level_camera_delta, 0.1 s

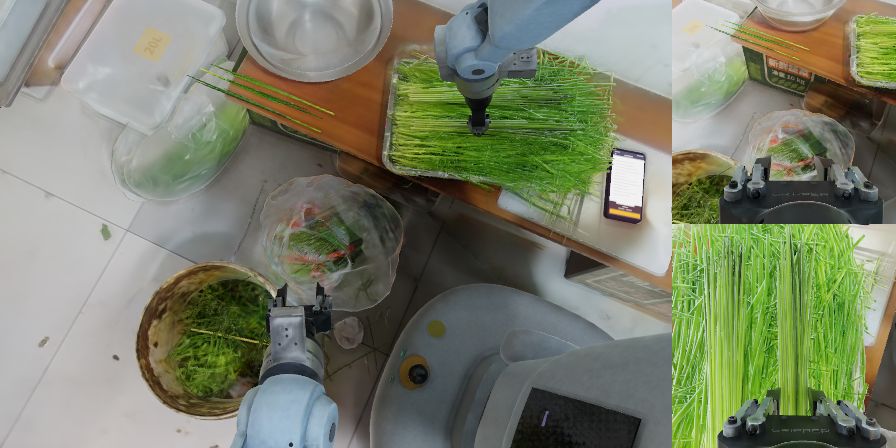R 291 906 427, 28 96 -2, -7 0 -100, 29. L -55 778 89, -2 82 57, 100 0 4, 49. Camera 1010, 0 97 24, 100 0 0

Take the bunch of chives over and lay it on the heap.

R506504504500496497490 L500500500500500500501
